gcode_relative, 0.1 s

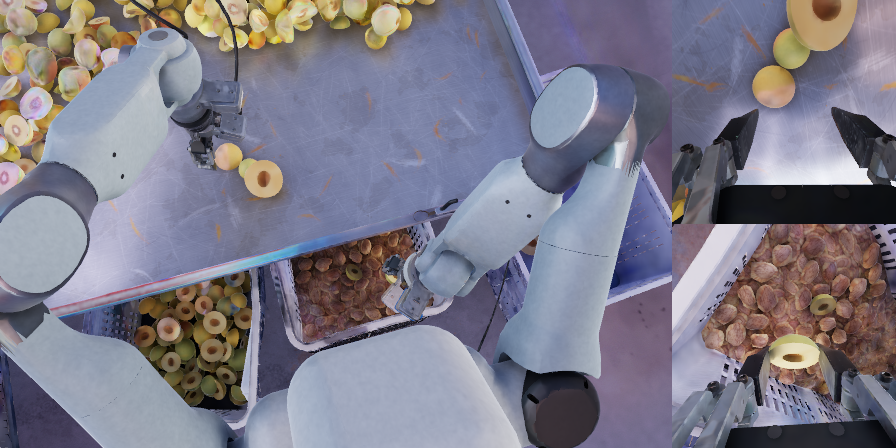R 257 -145 281, 19 15 -97, 72 65 24, 42. L 544 141 480, 1 -2 -100, -95 32 -1, 66. Camera 84 31 1438, 26 -7 -96, -26 -96 0

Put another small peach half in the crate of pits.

T1 G91 G1 X0.2 Y-0.7 Z-2.8 A0.0 B0.0 C-0.1 S39.5
T2 G91 G1 X3.2 Y-1.1 Z-0.2 A0.0 B0.0 C0.0 S66.3
